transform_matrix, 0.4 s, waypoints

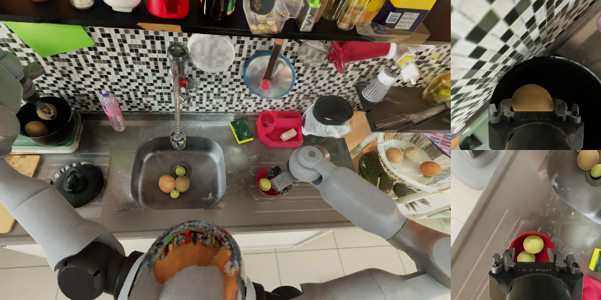R 413 -187 231, 17 11 -98, 66 72 20, 61. L 482 747 212, 17 12 -98, -42 -89 -18, 73. Camera -2 -3 1113, 50 2 -87, 23 -97 11
right matrix: -0.730 0.661 0.174 0.413 0.681 0.725 0.107 -0.187 -0.055 0.196 -0.979 0.231; gripper: 0.061
left matrix: 0.891 -0.422 0.168 0.482 -0.443 -0.888 0.120 0.747 0.099 -0.181 -0.979 0.212; gripper: 0.073

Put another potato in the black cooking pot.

right matrix: -0.733 0.658 0.174 0.413 0.678 0.727 0.108 -0.187 -0.056 0.197 -0.979 0.231; gripper: 0.063
left matrix: 0.890 -0.422 0.173 0.483 -0.445 -0.888 0.120 0.746 0.103 -0.184 -0.978 0.181; gripper: 0.032
